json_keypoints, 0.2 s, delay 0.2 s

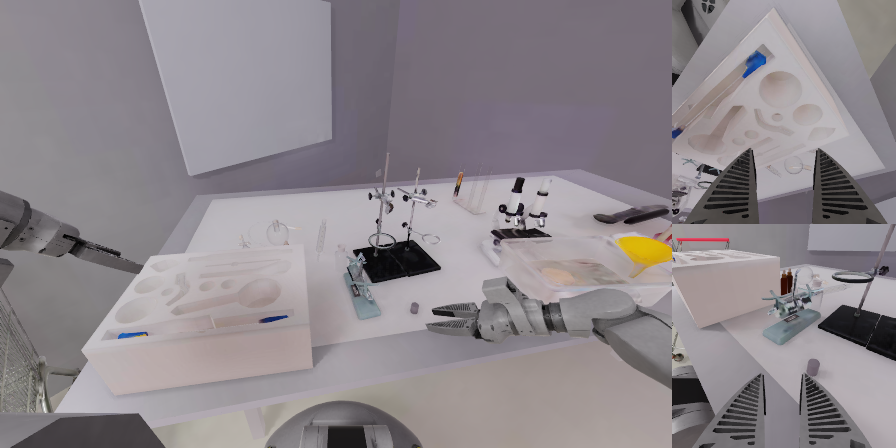R 255 -235 65, 44 71 -54, 85 -53 0, 48. L 224 476 281, 53 -31 -79, 50 87 0, 80. Base. Camera -235 23 636, 87 0 -50, 0 -100 0
{"right": {"points": [201.2, -320.5, 130.4, 225.5, -217.1, 65.1, 283.5, -253.2, 65.1]}, "left": {"points": [159.5, 512.4, 375.3, 248.7, 518.9, 281.0, 198.6, 432.3, 280.7]}, "base": [0.0, 0.0, 0.000]}

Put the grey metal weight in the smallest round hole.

{"right": {"points": [201.2, -320.6, 130.3, 225.3, -217.0, 64.9, 283.8, -253.5, 65.1]}, "left": {"points": [159.5, 512.5, 375.4, 248.5, 518.8, 281.0, 198.7, 432.6, 280.8]}, "base": [17.9, 7.8, -0.036]}
